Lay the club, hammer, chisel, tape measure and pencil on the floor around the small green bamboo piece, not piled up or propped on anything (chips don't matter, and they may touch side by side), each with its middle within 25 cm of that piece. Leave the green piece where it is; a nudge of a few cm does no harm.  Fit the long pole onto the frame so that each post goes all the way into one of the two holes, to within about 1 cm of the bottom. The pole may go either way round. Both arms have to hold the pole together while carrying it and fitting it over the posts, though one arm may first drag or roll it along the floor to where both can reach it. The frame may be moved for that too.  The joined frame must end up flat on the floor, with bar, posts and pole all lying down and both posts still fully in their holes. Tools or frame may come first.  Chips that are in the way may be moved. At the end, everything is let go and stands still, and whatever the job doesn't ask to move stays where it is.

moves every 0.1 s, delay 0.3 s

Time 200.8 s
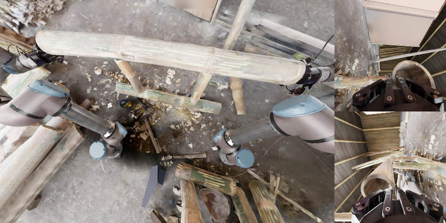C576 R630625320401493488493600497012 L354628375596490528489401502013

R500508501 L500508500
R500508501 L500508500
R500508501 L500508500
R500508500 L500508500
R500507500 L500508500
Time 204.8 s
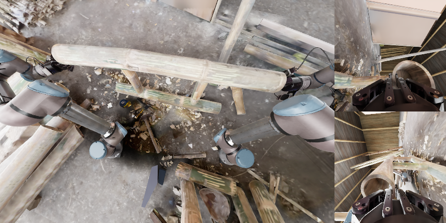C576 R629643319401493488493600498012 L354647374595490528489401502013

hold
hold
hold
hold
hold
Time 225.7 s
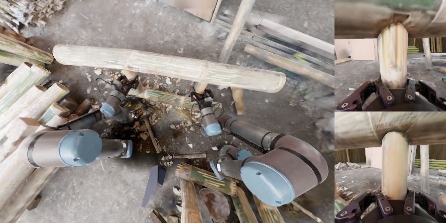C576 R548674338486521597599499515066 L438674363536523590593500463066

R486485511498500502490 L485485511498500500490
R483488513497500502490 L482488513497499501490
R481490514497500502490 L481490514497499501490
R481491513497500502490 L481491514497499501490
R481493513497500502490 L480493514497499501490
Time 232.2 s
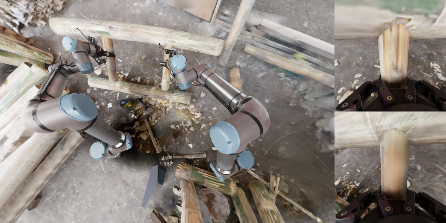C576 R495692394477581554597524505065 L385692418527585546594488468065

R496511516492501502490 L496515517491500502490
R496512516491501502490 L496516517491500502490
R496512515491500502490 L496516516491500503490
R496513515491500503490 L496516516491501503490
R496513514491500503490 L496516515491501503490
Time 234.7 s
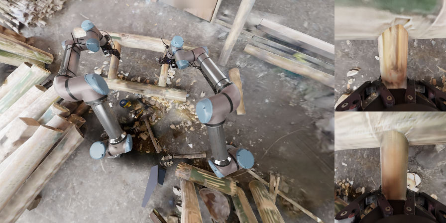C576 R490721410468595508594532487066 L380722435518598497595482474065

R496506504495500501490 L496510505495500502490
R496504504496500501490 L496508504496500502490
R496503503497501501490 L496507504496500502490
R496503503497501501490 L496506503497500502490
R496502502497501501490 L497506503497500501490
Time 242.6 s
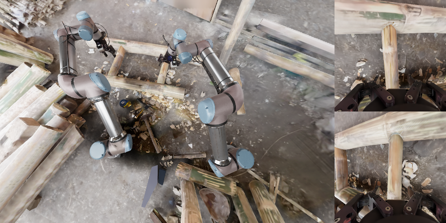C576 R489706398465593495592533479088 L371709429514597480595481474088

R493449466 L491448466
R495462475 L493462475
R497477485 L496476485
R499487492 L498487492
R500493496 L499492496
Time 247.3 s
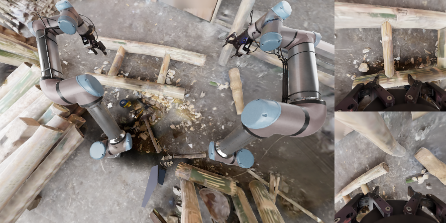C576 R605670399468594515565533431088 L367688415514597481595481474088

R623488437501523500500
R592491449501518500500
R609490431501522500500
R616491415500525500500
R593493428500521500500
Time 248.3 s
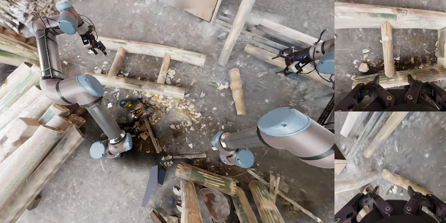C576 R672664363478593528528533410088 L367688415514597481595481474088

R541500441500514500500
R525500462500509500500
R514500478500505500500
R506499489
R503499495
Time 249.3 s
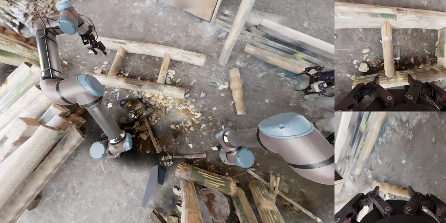C576 R695664335485593532506533406088 L367688415514597481595481474088

hold
L501500499
L503500497501503500500
L506500492502507500500
L509501486503513499500
L513501479504518499500
L516503472505523498500
L520504464506528498500
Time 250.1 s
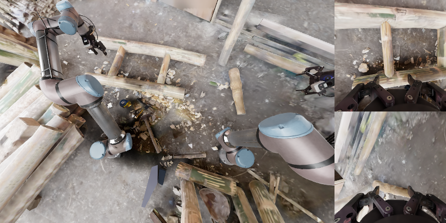C576 R695664334485593532506533406088 L368688415513597481594482472088

L524507456507532498500
L527510447508535498500
L529514439509538498500
L531518431509541499500
L533523424509543499500
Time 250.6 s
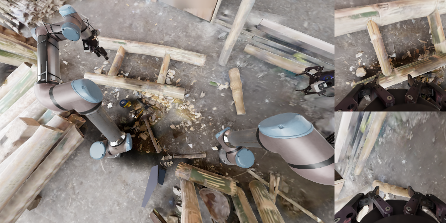C576 R695664335485593532506533406088 L374689404511598484582482446088

L534528418509544499500
L534532413508544500500
L533536409508544500500
L532539407508543501500
L530542407507542501500
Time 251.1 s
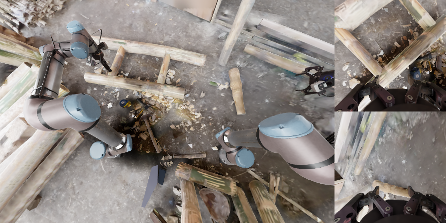C576 R695664335485593532506533406088 L382694385507599489555487417088

L529543409506540501500
L526543412506538501500
L523542418505535501500
L520539426504531501500
L517534436504526502500
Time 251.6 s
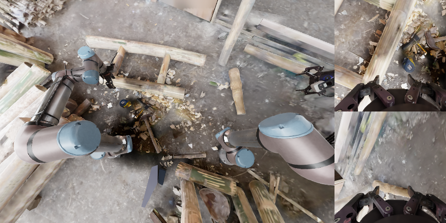C576 R695664335485593532506533406088 L392706358503600495514495401088

L513528449503521502500
L509521463502515501500
L506514476501510501500
L503508486501505500500
L502505493
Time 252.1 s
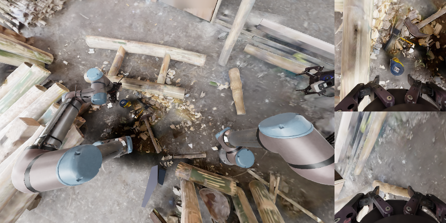C576 R695664335485593532506533406088 L397716337501600499483499401088

L501502496
L500501498
hold
hold
hold
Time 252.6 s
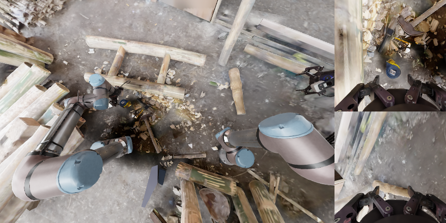C576 R695664335485593532506533406088 L399719332500600500477500403088

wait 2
L499508502
L499528503
L498553502
L497573499
L498581495
L499571492
L499550492
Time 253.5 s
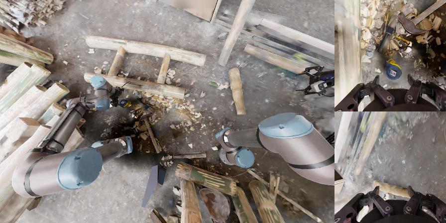C576 R695664335485593532506533406088 L398725333500600501477501403088

L500531494
L500516496
L500508498
L500504499
L500502500
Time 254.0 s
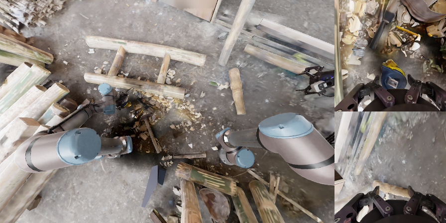C576 R695664335485593532506533406088 L398743331500600501477501403088

hold
hold
hold
hold
hold
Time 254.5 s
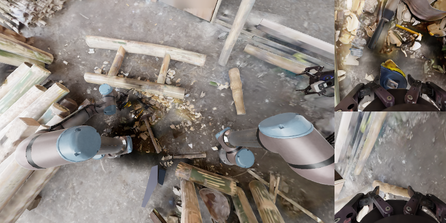C576 R695664335485593532506533406088 L398745331500600500477500403088

L500499500500501500460
L500499500500500500460
L500499500500500500460
hold
L500500500500500500460
L500500500500500500460
L500500500500500500460
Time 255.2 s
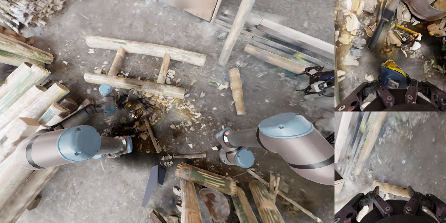C576 R695664335485593532506533406088 L398745331500600500477500403074

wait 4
L500494500
L500488500
L500476500
L500466500
L503456501
L505449501
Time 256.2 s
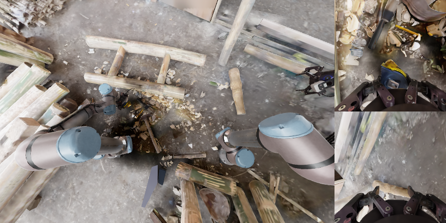C576 R695664335485593532506533406088 L398743331500600500477500403074

L511440503
L515434503
L519429504
L522427505
L523425505
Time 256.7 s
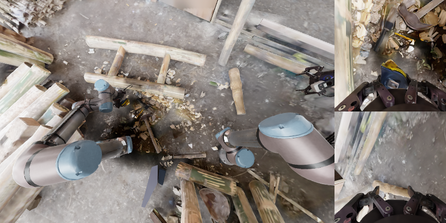C576 R695664335485593532506533406088 L399728331500600500477500403074

L524424505
L518442503
L513460502
L508477501
L504489500
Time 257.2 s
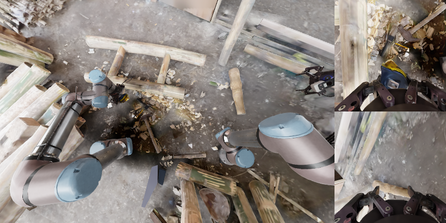C576 R695664335485593532506533406088 L405706333500600500477500403074

L502495500
L501498500
hold
hold
hold
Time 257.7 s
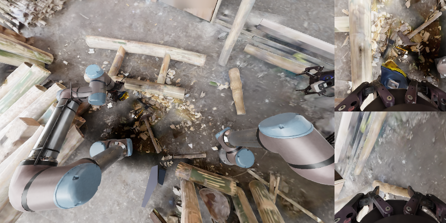C576 R695664335485593532506533406088 L407701333500600500477500403074

hold
L501500502
L504497508500499500490
L509493517500496500490
L517489528501494500490
L525485539501491500490
L535481551502488500490
L546479561502486500490
L558479570502484500490
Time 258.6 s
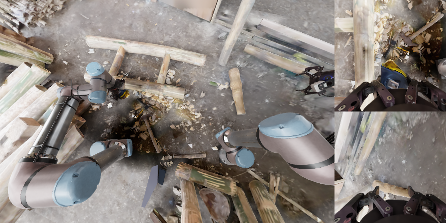C576 R695664335485593532506533406088 L409699337500600500480501402074

L571480576502482499490
L584483580502480498490
L598487581503478498490
L579492561502483498490
L590497559502482498490
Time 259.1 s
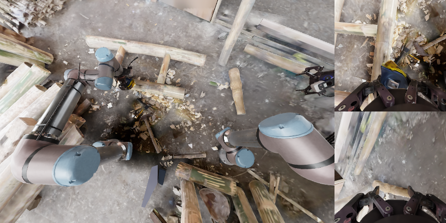C576 R695664335485593532506533406088 L424693355500600503494503400074

L601502556502481497490
L620507557502479496490
L598508543501483497490
L610513539501482497490
L620519532501480496490
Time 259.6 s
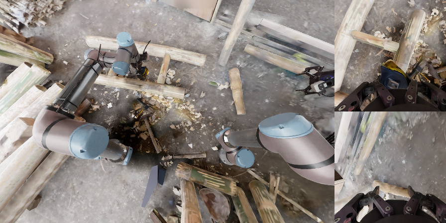C576 R695664335485593532506533406088 L451690375502600506514505401074

L597517523500484497490
L611523518500483496490
L620529510500482496490
L597525506500486496490
L608530499500484496490
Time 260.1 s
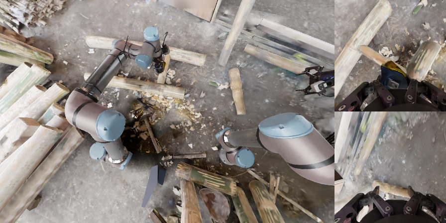C576 R695664335485593532506533406088 L484693387504600508534506406074

L614535491500483496490
L623540482499482495490
L598534483499485496490
L597536477499485496490
L593537472499486496490
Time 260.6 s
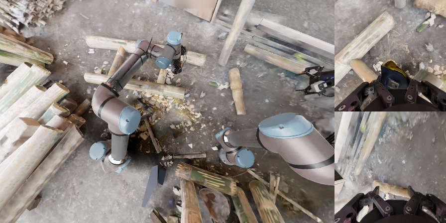C576 R695664335485593532506533406088 L521702388508599509551504414074

L593539467499486496490
L589539464498487496490
L578536465498488496490
L563531469498490497490
L545523476499493498490
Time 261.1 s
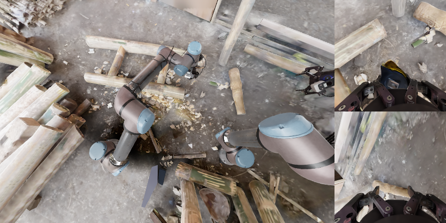C576 R695664335485593532506533406088 L547711381510599510562501422074

L529516484499495499490
L516510491
L508507495
L503505498
L501504499
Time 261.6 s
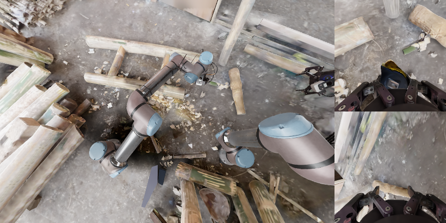C576 R695664335485593532506533406088 L565719372513599509570498428074

L500503500
hold
hold
hold
hold
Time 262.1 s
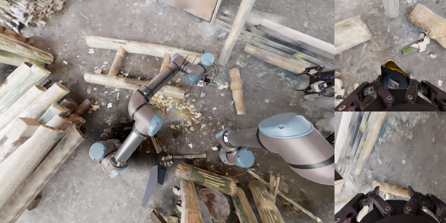C576 R695664335485593532506533406088 L566720372512599509570498429074

hold
L500515501
L500544500499500501490
L500559500
L499553500
L499538500
L499522500
L499512500
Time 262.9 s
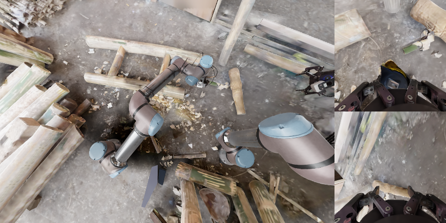C576 R695664335485593532506533406088 L566730372512599508570498429074

L500506500
L500503500
hold
hold
hold
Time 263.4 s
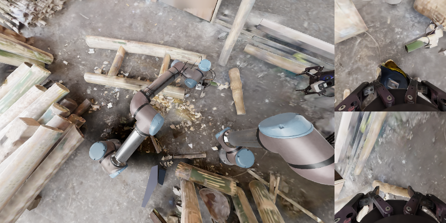C576 R695664335485593532506533406088 L566735372511599508570498429074

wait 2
L500501500
hold
L500503500
L500503500
L500504500
L500504500
L500504500
L500503500
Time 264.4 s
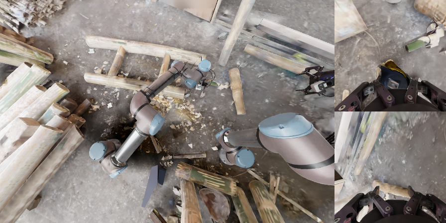C576 R695664335485593532506533406088 L566736372511599508570498429074

L500503500
L500504500
L500504500
L500504500
L500503500
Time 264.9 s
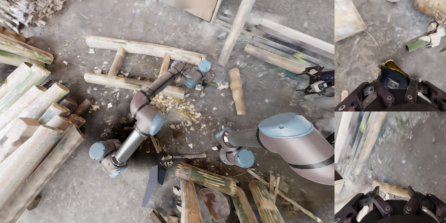C576 R695664335485593532506533406088 L566737372511599508570498429074

L500503500
L500504500
L500503500
L500504500
L500504500
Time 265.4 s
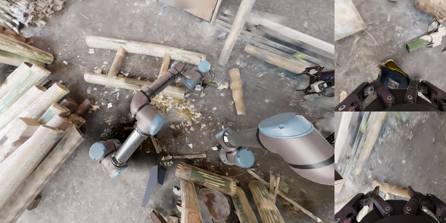C576 R695664335485593532506533406088 L566738372511599508570498429074

L500504500
L500504500
L500500500
hold
hold
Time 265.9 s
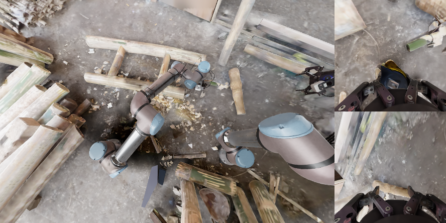C576 R695664335485593532506533406088 L566739372512599508570498429074

hold
L500500500500500500514
L500499500500500500514
L500498500500500500514
L500498500500500500514
L500496500500500500513
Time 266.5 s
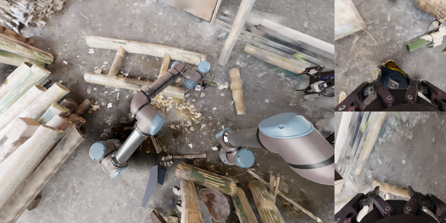C576 R695664335485593532506533406088 L566739372512599508570498429074

L500495500
L499472499
L498449498
L490429493500500500489
L483415487501500499489
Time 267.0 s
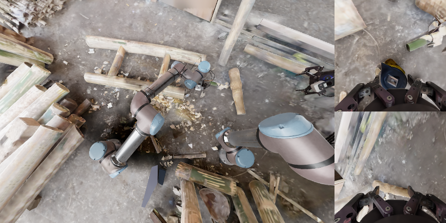C576 R695664335485593532506533406088 L566738372511599508570498429087

L483432488501500499478
L478431484501500499478
L474430480500500500487
L470423477500500500478
L475437481500500500487
